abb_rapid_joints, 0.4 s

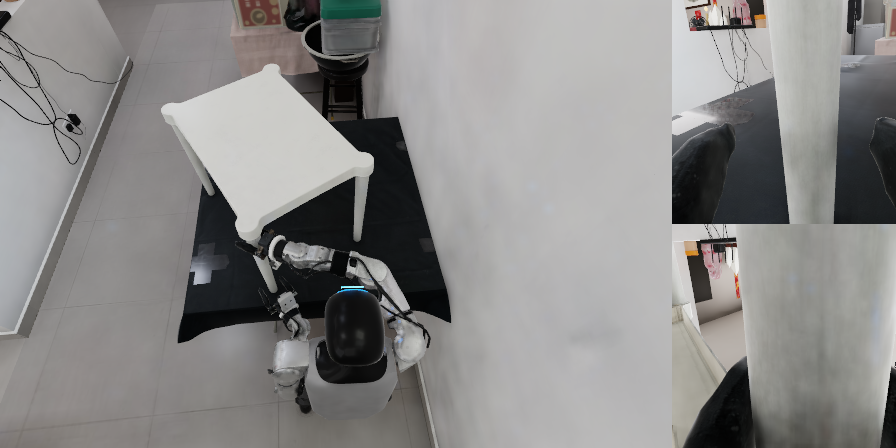R joints -116 -3 77 34 -76 -8 12, 318 263 343, 46 88 -11, -89 46 1, 40. L joints -1 4 -9 17 2 -30 48, 286 231 82, 83 55 12, 56 -83 -3, 67. Camera -186 40 1159, 55 -2 -84, -5 -100 -1
T_ROB_R: MoveAbsJ [-116.0,-3.2,77.3,34.5,-76.1,-7.8,11.6], vmax, fine, tool0;
T_ROB_R: g_MoveTo 40.1;
T_ROB_L: MoveAbsJ [-1.2,4.5,-9.4,17.4,2.0,-29.7,48.2], vmax, fine, tool0;
T_ROB_L: g_MoveTo 66.7;

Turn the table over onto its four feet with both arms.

T_ROB_R: MoveAbsJ [-114.7,-3.0,79.2,44.1,-78.3,-9.8,-8.9], vmax, fine, tool0;
T_ROB_R: g_MoveTo 0.0;
T_ROB_L: MoveAbsJ [13.4,9.4,-14.9,8.4,0.2,-38.1,39.6], vmax, fine, tool0;
T_ROB_L: g_MoveTo 67.3;
